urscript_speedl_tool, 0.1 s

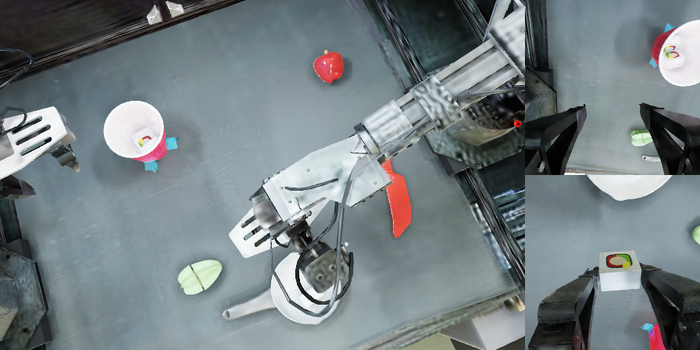R 20 622 77, 0 100 0, -82 0 -57, 37. L -302 535 124, 0 100 0, 86 0 50, 60. Camera 724, 0 97 23, 100 0 0

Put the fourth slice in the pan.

speedl(in_tool([0.241, 0.063, 0.031, 0.00, 0.00, 0.00]), a=5) # right
rq_move(166) # right
speedl(in_tool([0.000, 0.000, 0.000, 0.00, 0.00, 0.00]), a=5) # left
rq_move(0) # left
